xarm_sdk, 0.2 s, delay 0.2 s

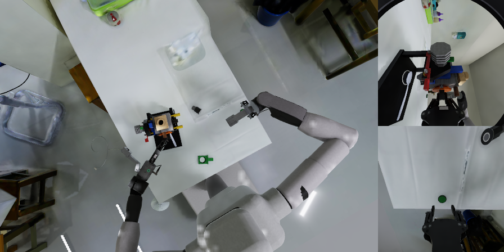R 319 -355 69, 0 1 -100, 100 -5 0, 54. L 421 61 150, 43 -90 -1, -1 -1 100, 16. Camera 352 -34 1318, 5 -2 -100, -55 -84 -1
right.set_servo_cartesian([319.1, -355.0, 69.2, -179.8, -0.5, 87.4])
right.set_gripper_position(655)
left.set_servo_cartesian([420.8, 61.4, 150.0, 90.4, -0.6, 25.2])
left.set_gripper_position(191)

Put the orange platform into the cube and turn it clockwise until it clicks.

right.set_servo_cartesian([319.1, -355.1, 69.1, -179.8, -0.5, 87.4])
right.set_gripper_position(654)
left.set_servo_cartesian([423.5, 60.7, 149.1, 90.4, -0.6, 25.2])
left.set_gripper_position(143)
